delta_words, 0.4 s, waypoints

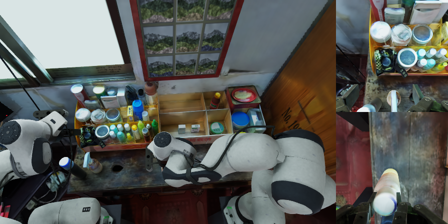R -26 1018 313, 1 100 1, -6 -1 100, 35. L -477 792 406, -2 89 45, 100 -1 7, 88. Camera 1179, -1 83 55, 100 2 0

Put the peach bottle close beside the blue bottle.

R right 4 near 4 tipaway 0 close 35 L down 40 near 10 tipnear 10 tipright 2 close 36
